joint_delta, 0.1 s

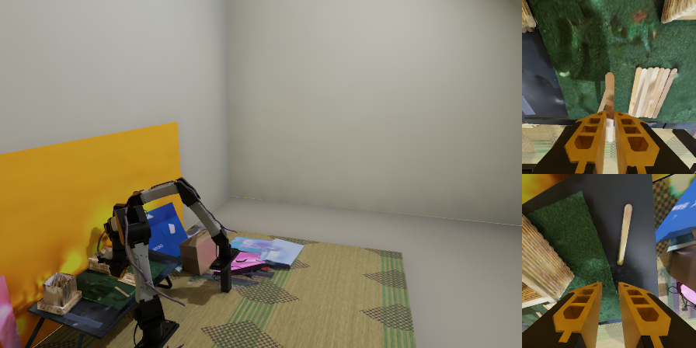R joints 22 123 107 -68 4 41, 409 -151 88, 11 -2 -99, -31 -95 -2, 20. L joints -37 107 81 -58 -3 -38, 303 96 75, 12 -2 -99, 3 -100 2, 8. Camera -665 1167 855, 30 -92 -25, -95 -31 0

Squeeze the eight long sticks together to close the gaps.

R462530563481494483501 L470524553488487484497
